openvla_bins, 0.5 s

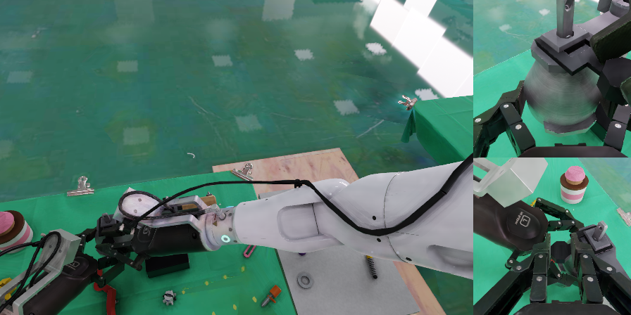R -250 160 559, -90 20 40, 12 -75 65, 24. L -268 174 652, 30 -34 89, 92 34 -18, 80. Camera 763, 7 -65 -75

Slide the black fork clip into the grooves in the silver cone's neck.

126 122 133 128 128 128 53 128 128 128 128 128 128 175
